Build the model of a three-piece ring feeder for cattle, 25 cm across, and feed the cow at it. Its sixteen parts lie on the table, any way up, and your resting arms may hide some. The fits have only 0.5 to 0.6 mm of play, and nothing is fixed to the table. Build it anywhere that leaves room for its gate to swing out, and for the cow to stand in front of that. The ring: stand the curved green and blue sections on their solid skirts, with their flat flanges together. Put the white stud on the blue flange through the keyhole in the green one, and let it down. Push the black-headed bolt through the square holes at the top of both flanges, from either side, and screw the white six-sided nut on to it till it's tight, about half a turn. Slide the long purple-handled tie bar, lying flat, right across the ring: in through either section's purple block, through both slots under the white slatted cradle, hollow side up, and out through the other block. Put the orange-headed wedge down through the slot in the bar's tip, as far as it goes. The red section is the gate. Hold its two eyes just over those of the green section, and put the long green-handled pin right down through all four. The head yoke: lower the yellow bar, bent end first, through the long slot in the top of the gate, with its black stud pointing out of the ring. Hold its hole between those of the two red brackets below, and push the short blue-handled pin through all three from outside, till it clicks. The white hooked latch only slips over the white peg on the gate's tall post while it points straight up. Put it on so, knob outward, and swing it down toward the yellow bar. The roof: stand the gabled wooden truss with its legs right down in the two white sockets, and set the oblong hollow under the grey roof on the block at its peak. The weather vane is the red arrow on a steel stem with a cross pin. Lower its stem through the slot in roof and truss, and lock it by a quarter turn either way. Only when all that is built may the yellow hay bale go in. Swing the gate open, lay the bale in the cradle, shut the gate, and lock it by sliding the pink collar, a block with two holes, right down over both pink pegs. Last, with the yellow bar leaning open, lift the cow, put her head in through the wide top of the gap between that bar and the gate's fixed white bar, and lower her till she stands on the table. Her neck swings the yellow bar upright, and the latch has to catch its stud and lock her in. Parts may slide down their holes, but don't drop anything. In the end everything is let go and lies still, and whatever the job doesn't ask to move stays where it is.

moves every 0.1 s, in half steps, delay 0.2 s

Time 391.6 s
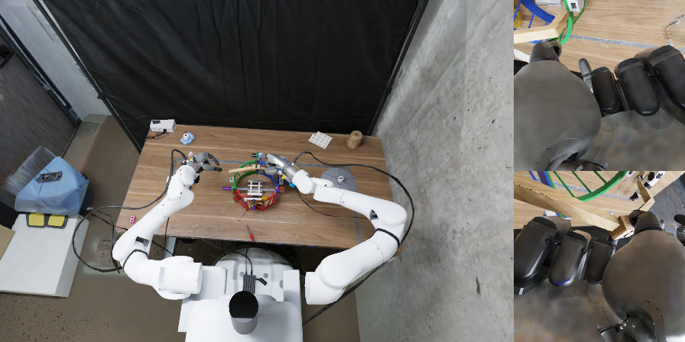C559 R500778421437577501500501400022e610716331 L455778422555583499458529586030e386753316

R502516504
R502516502498500500490
R500510500
R498506498
Re502510496
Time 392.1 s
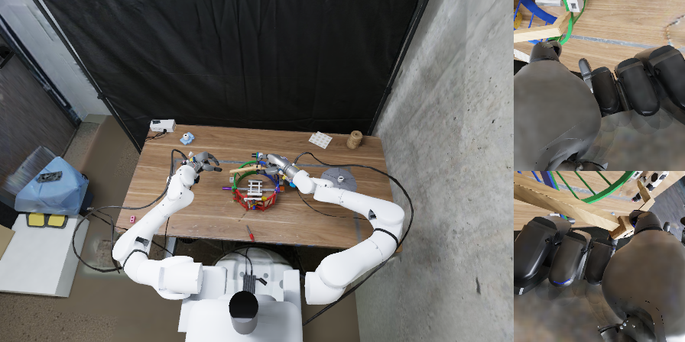C559 R501781423436577500500500400022e610718331 L455778422555583499458529586030e386753316

Re502510496
hold
hold
hold
R498504502
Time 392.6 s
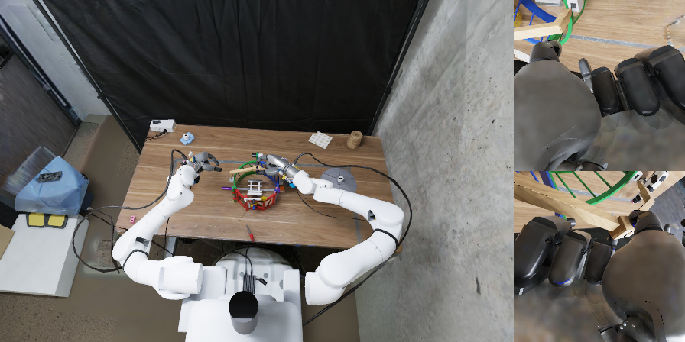C559 R501782422436577500500500400022e610719331 L455778422555583499458529586030e386753316

R498512504498500500490
R500520504
R500520502
R500522500
R500522500
R500518500
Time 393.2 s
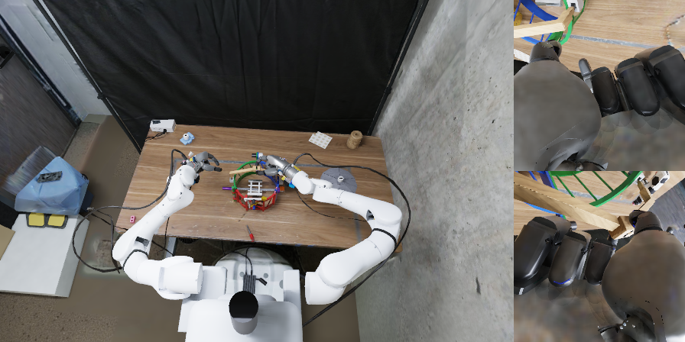C559 R500785423436577499500499400022e609720332 L455778422555583499458529586030e386753316

R502516500
R502516500
R502520500
R502524500
R502526498
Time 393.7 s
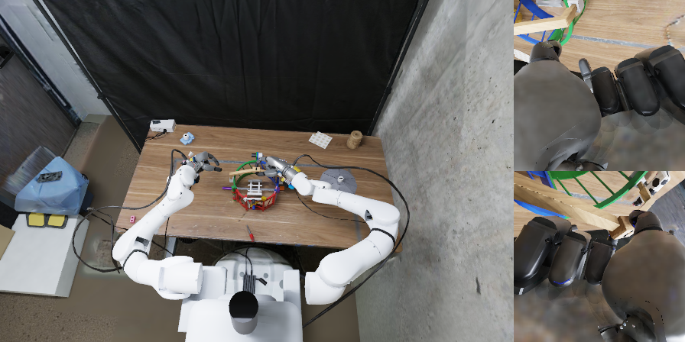C559 R500787423436577500501500400022e608722332 L455778422555583499458529586030e386753316

R502518498
R504514498
R504512498
R504510498
R504510498
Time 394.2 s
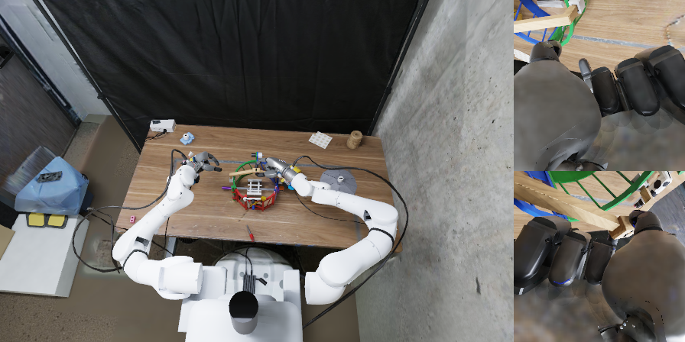C559 R500789423436577500501500400022e607723333 L455778422555583499458529586031e386753316

R504510498
R502510498
R502508498
R502506500
R502506500
R502506500
R502504498
R502504500
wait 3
R502500500500500500527
R502500500500500500527
R500500500500500500520
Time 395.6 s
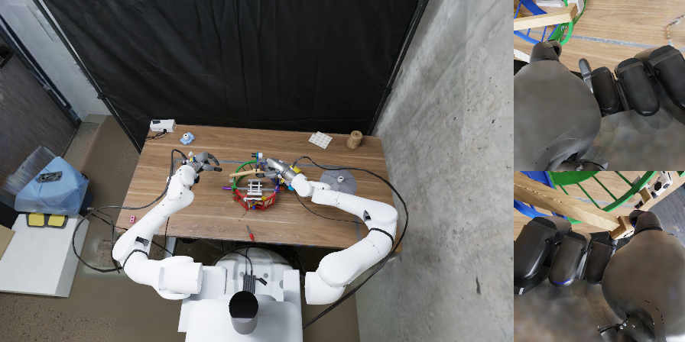C559 R500790423436577499501499400023e607723333 L455778422555583499458529586031e386753316

R494488502
R492486502
R494488502
R496490502
R496492500
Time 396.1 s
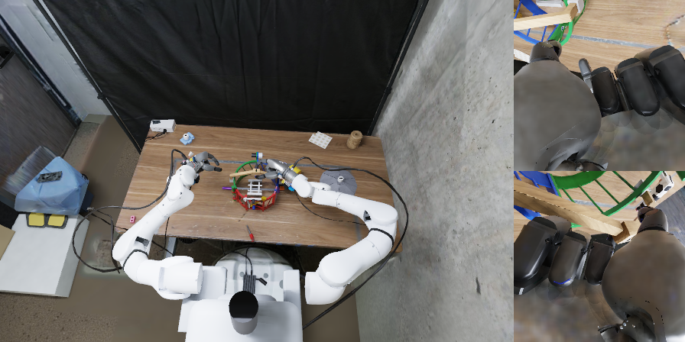C559 R501791423437577499500499400042e607723333 L455778422555583499458529586031e386753316

R498496500
hold
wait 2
R520478501
R538456502
R560462505500504500500
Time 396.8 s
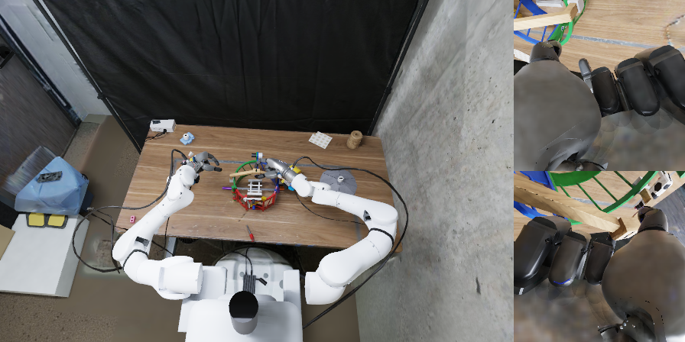C559 R501789422436577498501499400042e609722331 L455778422555583499458529586031e386753316

R570478505
R570492501498506498500
R574504503498510498500
R574512501498512498500
R574520499498514496500
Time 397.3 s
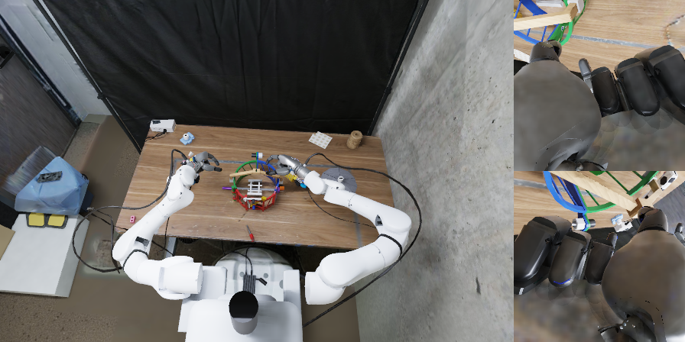C559 R517783424437577501496499400042e615719323 L455778422555583499458529586031e386753316

R572524499498516496500
R572522499498516498500
R572524499498516496500
R572528497498518496500
R572528497498520496500
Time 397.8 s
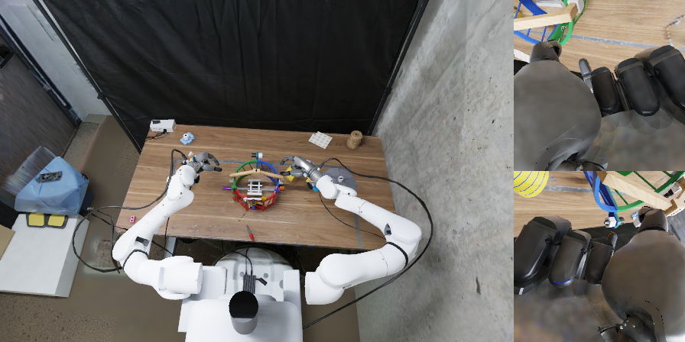C559 R535787425439579509483498401042e619719315 L455778422555583499458529586031e386753316

R572530497496520496500
R570530497496520496500
R570528497496522498500
R570528495496522498500
R572528495496520496500
